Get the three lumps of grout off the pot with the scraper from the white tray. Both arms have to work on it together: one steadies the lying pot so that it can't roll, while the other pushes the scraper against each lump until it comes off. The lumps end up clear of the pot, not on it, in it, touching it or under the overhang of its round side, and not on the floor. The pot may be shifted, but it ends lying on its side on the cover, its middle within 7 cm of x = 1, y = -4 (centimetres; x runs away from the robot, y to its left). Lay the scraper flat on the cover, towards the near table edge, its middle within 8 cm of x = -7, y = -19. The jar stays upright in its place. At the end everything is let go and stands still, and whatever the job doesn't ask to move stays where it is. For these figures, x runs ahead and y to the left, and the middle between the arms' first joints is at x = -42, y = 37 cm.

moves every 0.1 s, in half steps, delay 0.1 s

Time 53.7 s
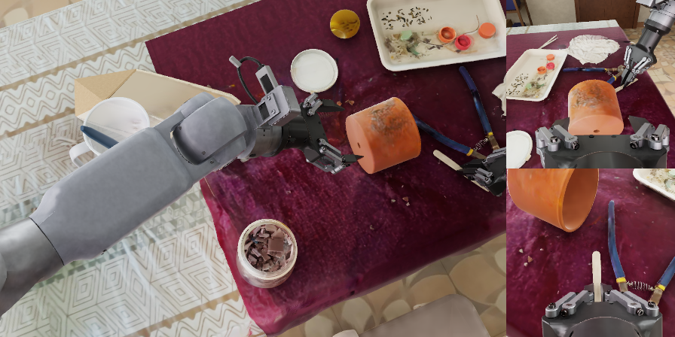C570 R600765346461586532564500577010e616618287 L547731349574563523529501404088e425664273

L498496500
hold
hold
L498498501
L498498501
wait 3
R500498500500500500516
R500498500500500500516
R500486500500500500512
R502478500
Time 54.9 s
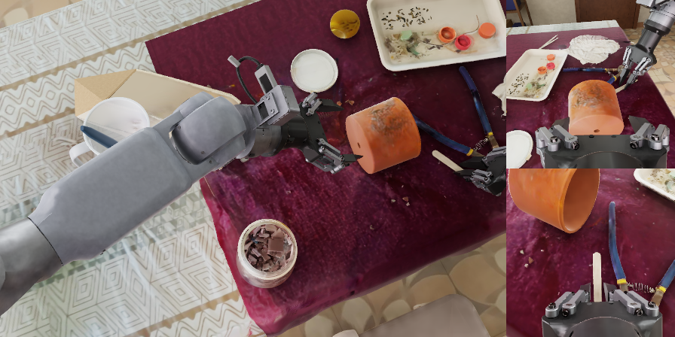C570 R600764346460586532564501577024e615617286 L546730349574563523529501404088e424664273

R502472499
R503472497
R502470499
R502470499
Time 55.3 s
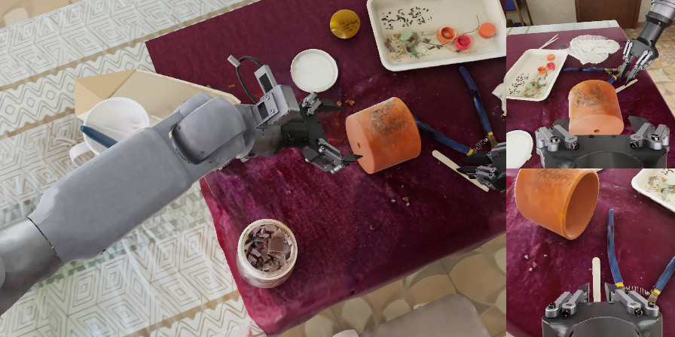C570 R600758346460586532564501577024e613613284 L546730349574563523529501404088e424664273

R502470499
R502482499
R502494499
hold
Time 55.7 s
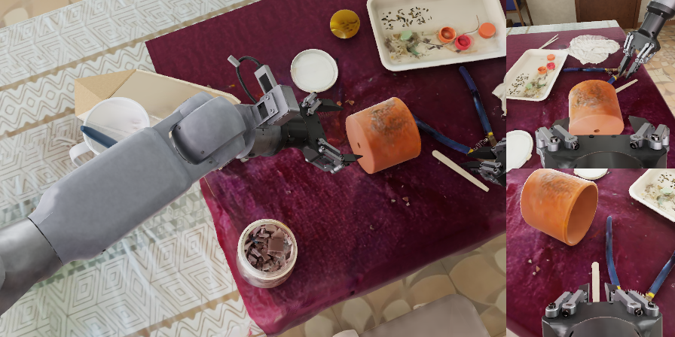C570 R600754346460586532564501577024e612611283 L546730349574563523529501404088e424664273

hold
hold
hold
hold
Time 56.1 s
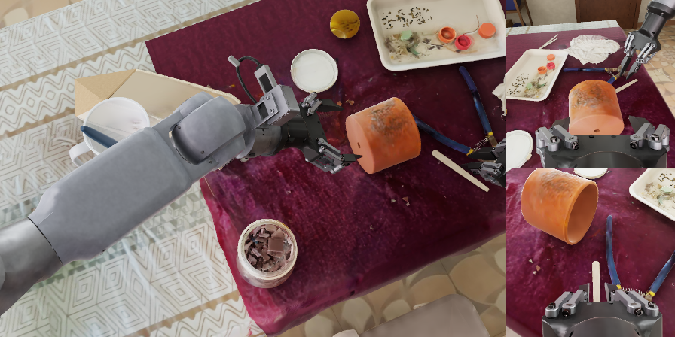C570 R600754346461586532564501577024e612610283 L546730349574563523529501404088e424664273

hold
hold
hold
hold
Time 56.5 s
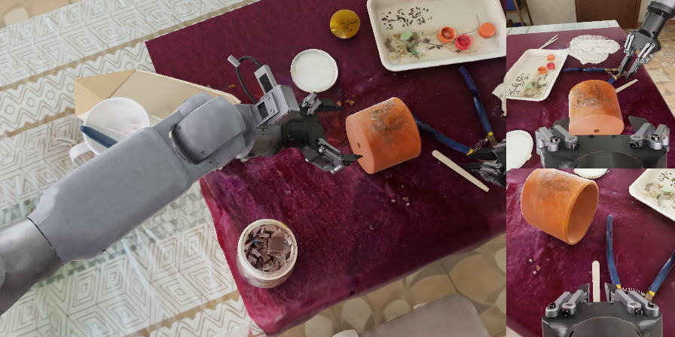C570 R600754346461586532564501577024e612610283 L546730349574563523529501404088e424664273

hold
hold
hold
hold
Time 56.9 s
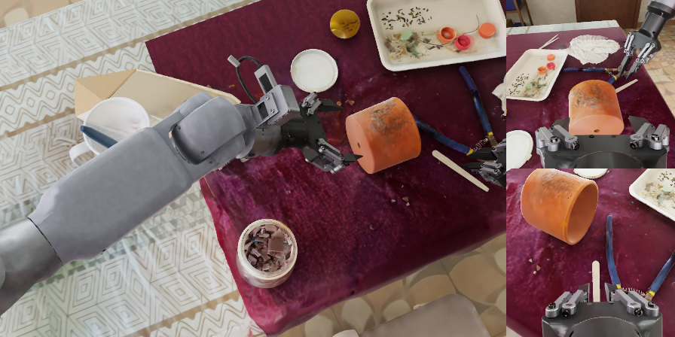C570 R600754346461586532564501577024e612610283 L546730349574563523529501404088e424664273

hold
hold
hold
hold
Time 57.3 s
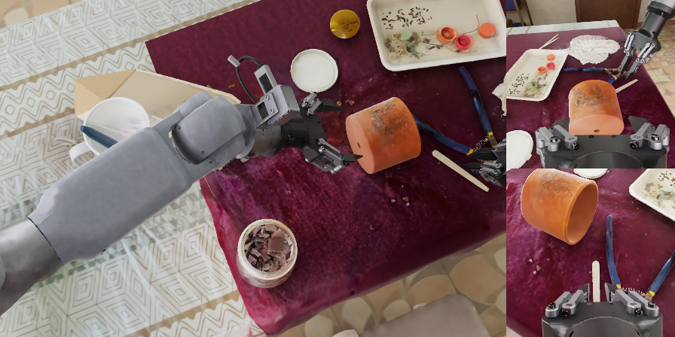C570 R600754346461586532564501577024e612610283 L546730349574563523529501404088e424664273

done
